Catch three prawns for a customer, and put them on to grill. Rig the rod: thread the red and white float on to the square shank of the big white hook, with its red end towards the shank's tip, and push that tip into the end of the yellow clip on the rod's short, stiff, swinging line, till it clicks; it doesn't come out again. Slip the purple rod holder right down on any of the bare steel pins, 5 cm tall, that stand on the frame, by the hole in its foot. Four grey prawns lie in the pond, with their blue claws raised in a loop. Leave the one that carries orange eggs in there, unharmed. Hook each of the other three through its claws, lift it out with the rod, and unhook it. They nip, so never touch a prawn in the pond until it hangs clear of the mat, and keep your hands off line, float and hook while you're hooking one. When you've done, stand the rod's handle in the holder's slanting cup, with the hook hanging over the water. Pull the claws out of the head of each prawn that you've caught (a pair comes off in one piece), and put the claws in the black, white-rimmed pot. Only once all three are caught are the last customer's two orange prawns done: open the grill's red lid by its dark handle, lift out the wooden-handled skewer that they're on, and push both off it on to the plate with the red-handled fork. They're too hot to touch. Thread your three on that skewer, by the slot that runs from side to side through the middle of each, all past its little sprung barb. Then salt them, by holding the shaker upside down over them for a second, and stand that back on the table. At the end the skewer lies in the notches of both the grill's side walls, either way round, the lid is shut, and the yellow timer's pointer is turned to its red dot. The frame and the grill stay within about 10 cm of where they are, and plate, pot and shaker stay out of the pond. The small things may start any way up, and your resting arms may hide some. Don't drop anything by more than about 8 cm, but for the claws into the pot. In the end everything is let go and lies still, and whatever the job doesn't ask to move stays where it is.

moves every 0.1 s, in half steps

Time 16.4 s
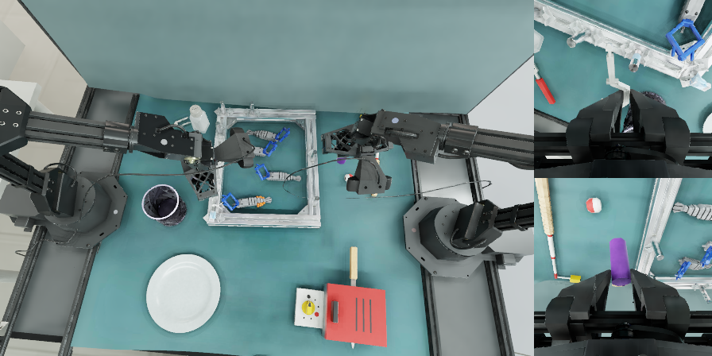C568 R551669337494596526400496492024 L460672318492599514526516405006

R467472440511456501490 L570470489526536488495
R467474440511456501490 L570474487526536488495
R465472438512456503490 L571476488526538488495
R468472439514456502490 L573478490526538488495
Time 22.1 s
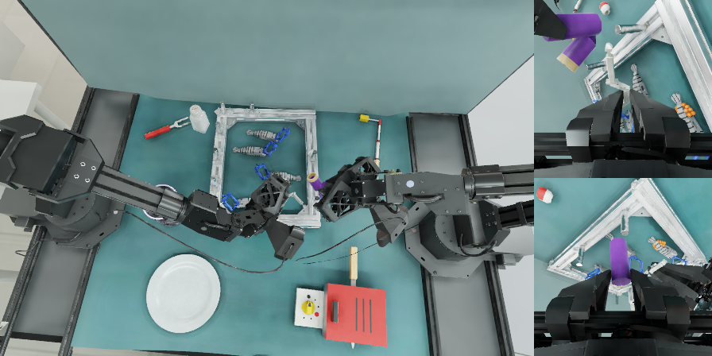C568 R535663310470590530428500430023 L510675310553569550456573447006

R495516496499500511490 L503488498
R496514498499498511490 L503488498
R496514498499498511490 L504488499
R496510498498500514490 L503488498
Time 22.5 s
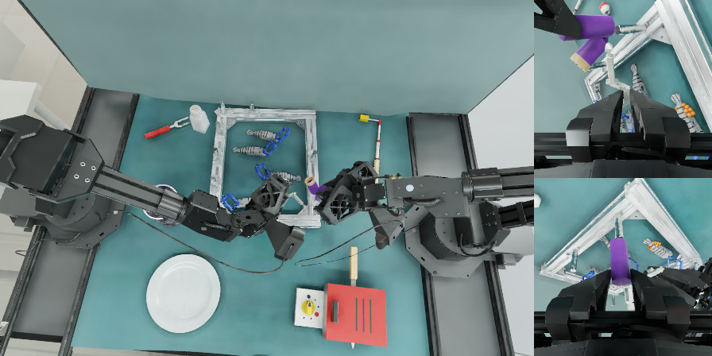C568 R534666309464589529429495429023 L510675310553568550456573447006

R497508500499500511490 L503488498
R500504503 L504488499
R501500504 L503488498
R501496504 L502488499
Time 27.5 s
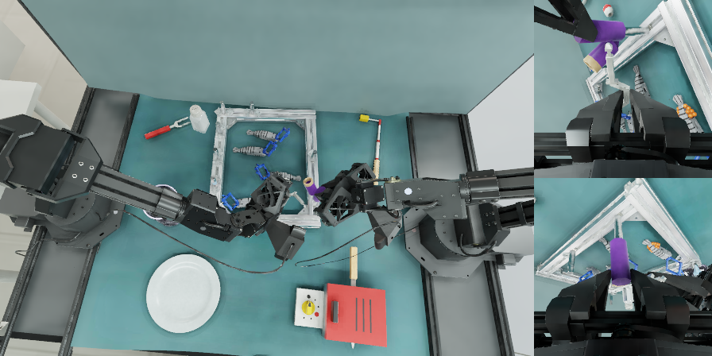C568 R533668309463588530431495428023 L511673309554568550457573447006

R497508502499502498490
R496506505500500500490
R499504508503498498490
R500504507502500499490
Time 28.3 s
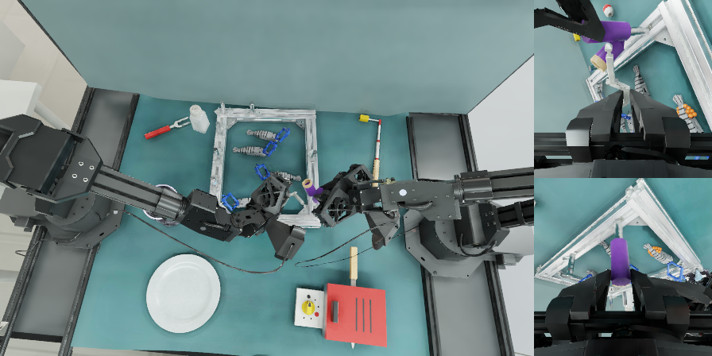C568 R533670309464589530431497428023 L511673309554568550457573447006

R498506504
R499502506
R501502504
R499500506
R499500506
R498500504
R498500504
R499500506
R499500506
R501500504
R499500506
R498500504
R501500504
R501500504
R501500504
R499500506
R501500504
R501500504
R501500504
R499500506
R501500504
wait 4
R502510503
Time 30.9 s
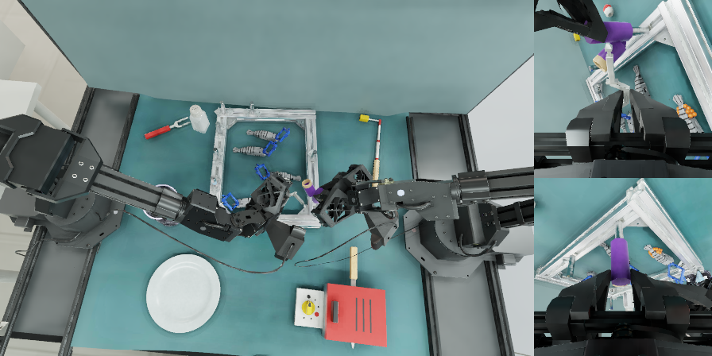C568 R533671310465589530431497428023 L511673309554568550457573447006

R501520502498500501490
R502518503
R501518502
R503518500
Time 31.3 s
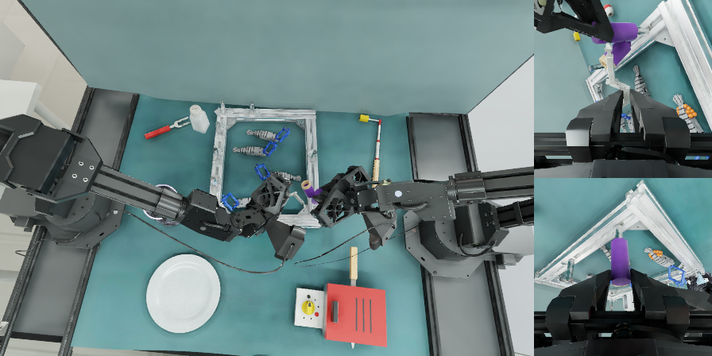C568 R533674310464589529431496428023 L511673309554568550457573447006

R504520502498500501490
R504522502
R504522502
R503520500
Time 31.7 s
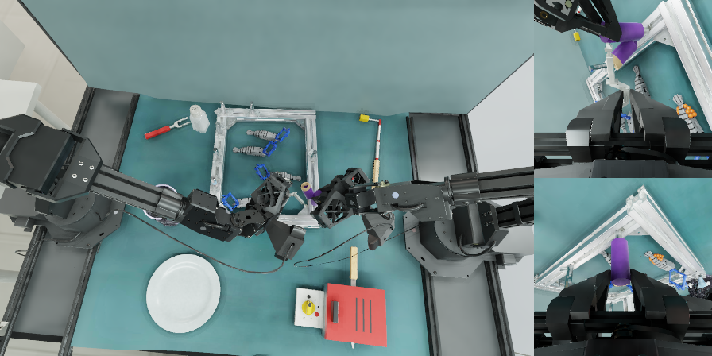C568 R533677310463588529431495428023 L511673309554568550457573447006

R503516500
R503510500
R503508500
R504508499
R503506500
R503506500
R503506500
R504508499
R503508500
R503508500
R502508499
R503506500
R503508500
R503506500
R503508500
R502508499
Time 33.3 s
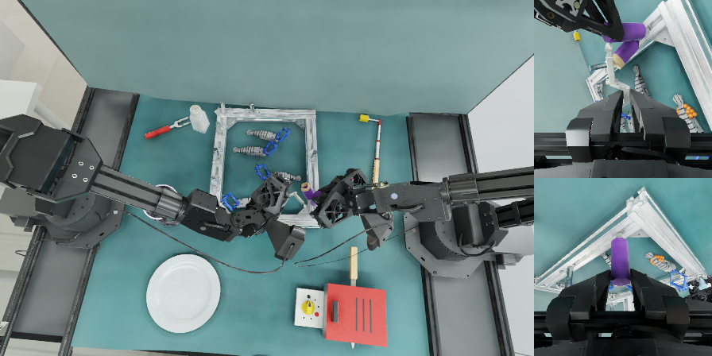C568 R533678310463588529431495428023 L511673309554568550457573447006

R503506500502500499520
R503506500502498499520
R503506498499498498514
R503506498
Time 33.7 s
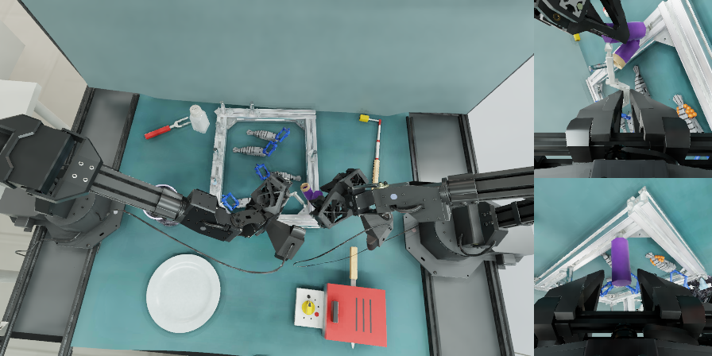C568 R533678310463588529431495428041 L511673309554568550457573447006

R504504499
R503502500
R504504499
R503502500
R504504499
R503504500
R503502500
R503504500
R503504500
R503504500
R503502500
R503502500
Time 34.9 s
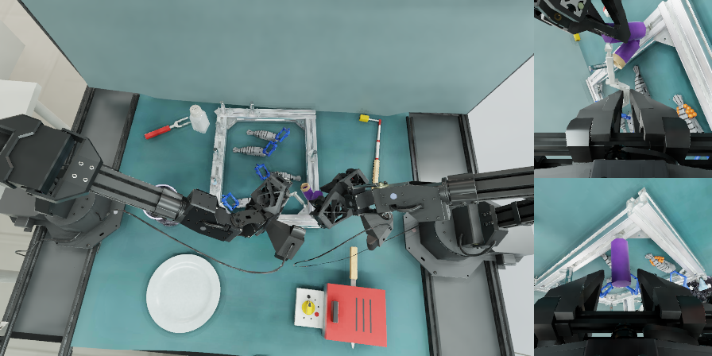C568 R533678310463588529431495428041 L511673309554568550457573447006

R503502500
R503504500
R502502499
R503502500
R503502500
R503502500
R504504499
R503504500
R503504500
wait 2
R516468488
R530434477
R536426478498510501500
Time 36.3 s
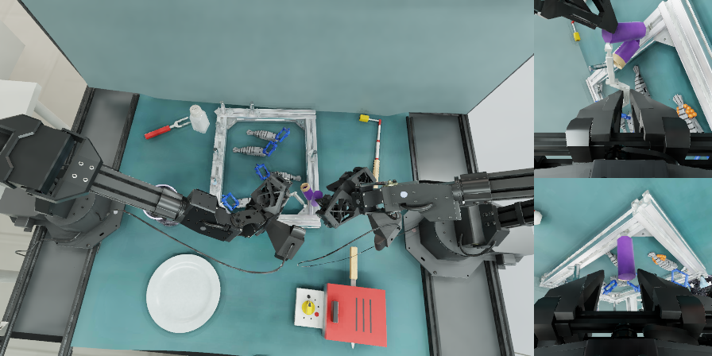C568 R537673309465589529430496429041 L511673309554568550457573447006

R533434480495520504500
R522462496491532504500
R513482507488538504500
R507496512486542505500
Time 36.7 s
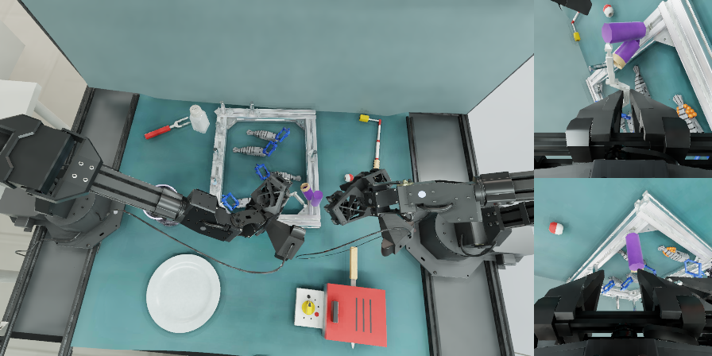C568 R543669309471591531417492444041 L511673309554568550457573447006

R508500517486544505500
R510504520488544504500
R509504521488544504500
R509504521488544504500
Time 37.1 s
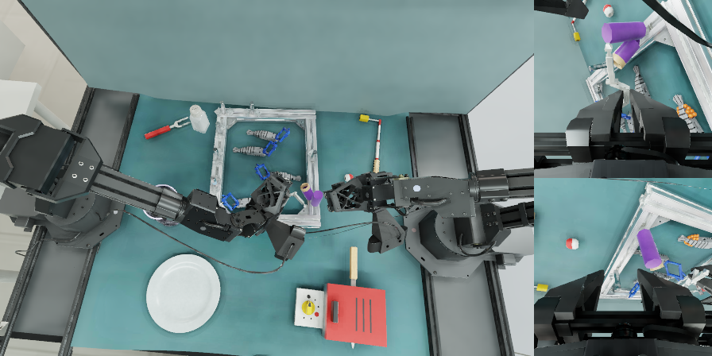C568 R547671312478592531405488470041 L511673309554568550457573447006

R510506520487544503500
R510506520487544503500
R510504520487544503500
R507506520488544504500
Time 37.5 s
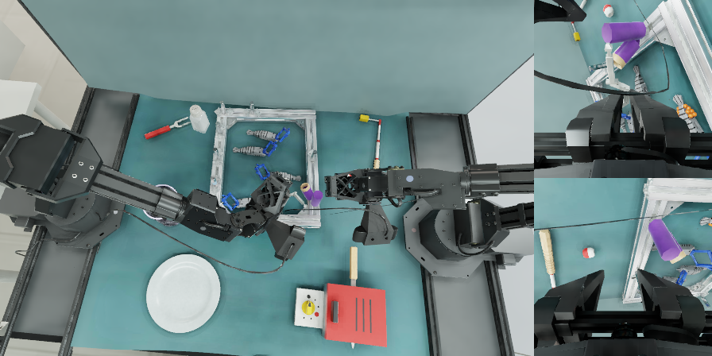C568 R551673315486595529401486498041 L511673309554568550457573447006

R507506520488544504500
R507506520488544504500
R509506521487546503500
R509504521487546503500
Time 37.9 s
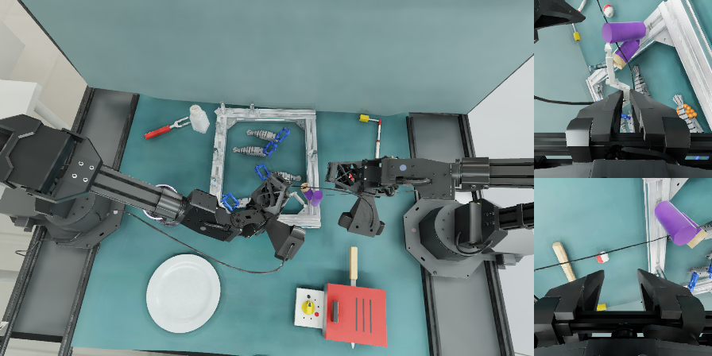C568 R554676318493597525404487526041 L511673309554568550457573447006

R507506520486546505500
R507506520486546505500
R507504520488544504500
R507504520488544504500
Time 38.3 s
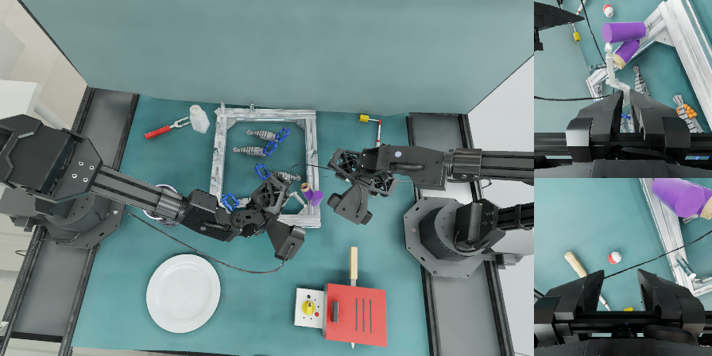C568 R558678321498598518415489552041 L511673309554568550457573447006

R507506520488546504500
R507504522488546504500
R507506520488546504500
R506506521488546504500
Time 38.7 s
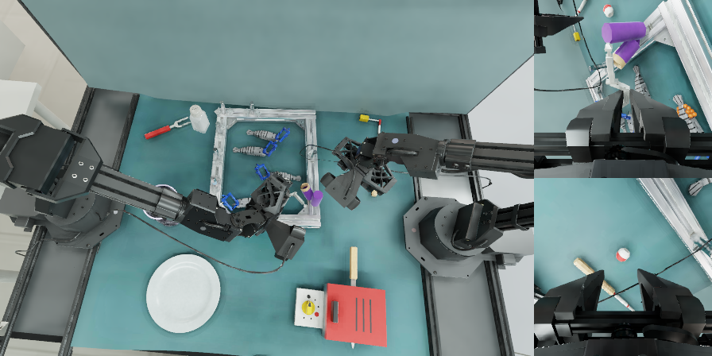C568 R561681323502599511433493574041 L511673309554568550457573447006

R509506521488544504500
R506506521486544505500
R506506521488544504500
R501500514492530503500
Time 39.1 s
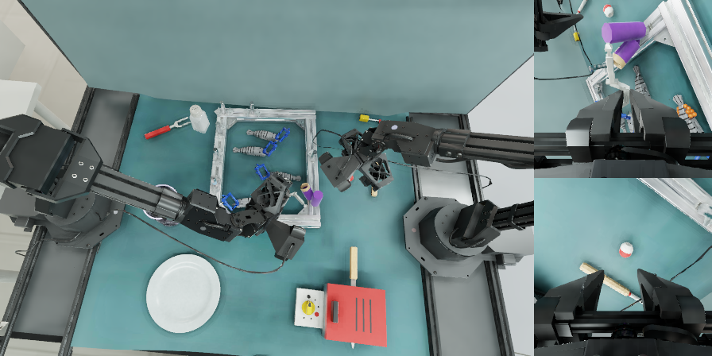C568 R564683325503600503454499589041 L511673309554568550457573447006

R496502511495518504500
R493504508498512504500
R496508508498512504500
R495510506498512504500
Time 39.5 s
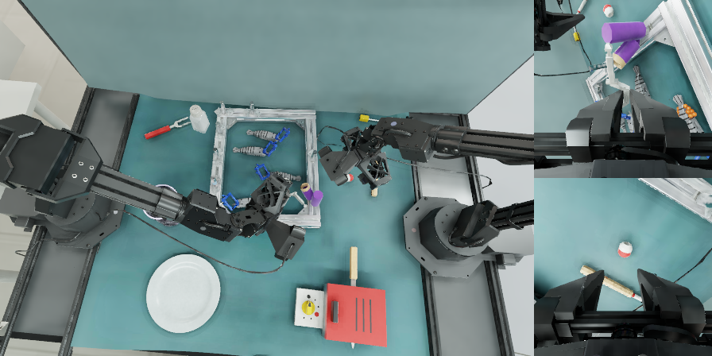C568 R564685326502600501461500592041 L511673309554568550457573447006

R498512507497512502500
R500512503496512501500
R500508503498508501500
hold
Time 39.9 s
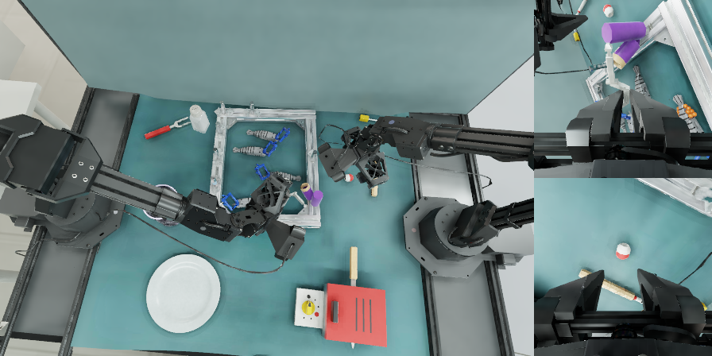C568 R564687327502600499465501594041 L511673309554568550457573447006

hold
hold
hold
hold
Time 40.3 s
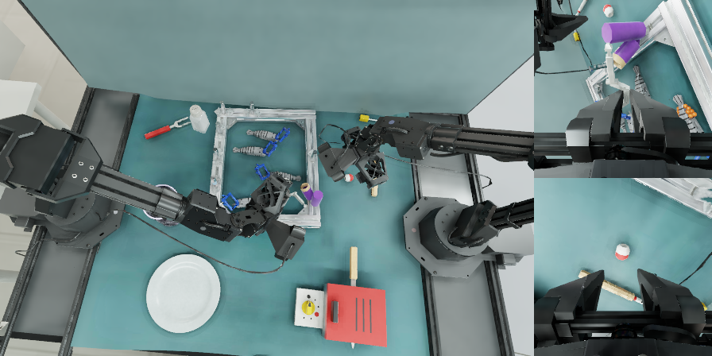C568 R564687327502600499466501594041 L511673309554568550457573447006

R496510498500518500500
R493522500500532500500
R492532499500532500500
R492536499500526500500
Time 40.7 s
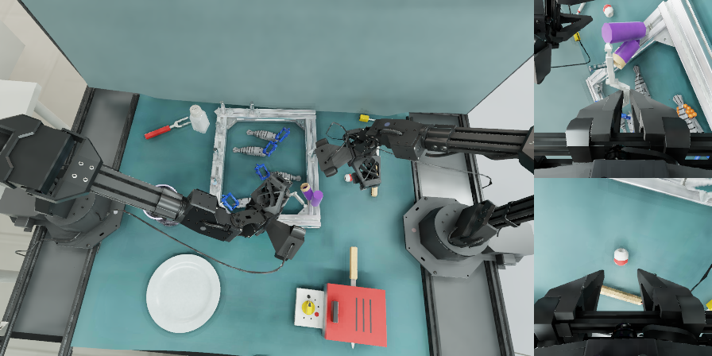C568 R563691327502600499483501599041 L511673309554568549457573447006

R493532498500520500500
R495526496500510500500
R498522497
R498518497
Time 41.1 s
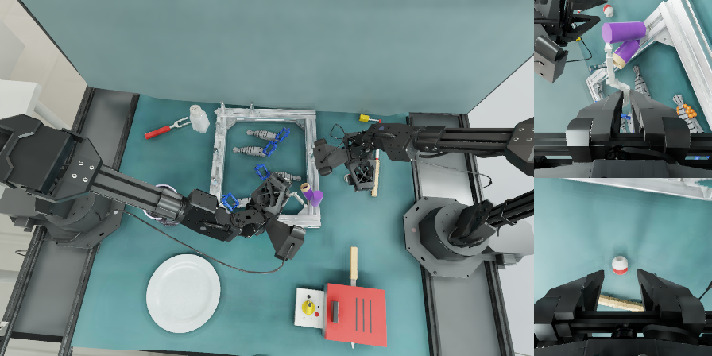C568 R563695327502600499491501600041 L511673309554568549457573447006

R498516497
R496512495
R496512495
R498514497
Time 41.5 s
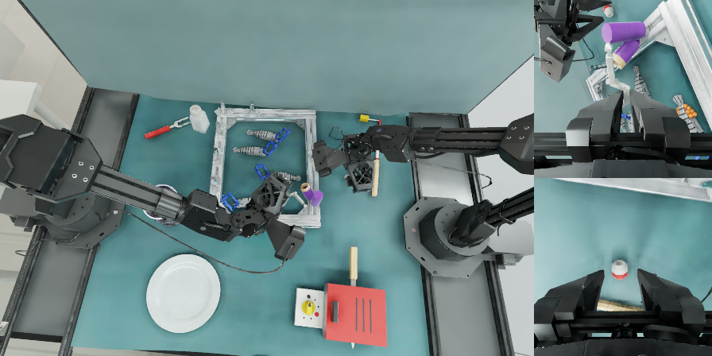C568 R562698327501600499491501600041 L511673309554568549457573447006

R499510496
R498506494
R499502496
R499500496
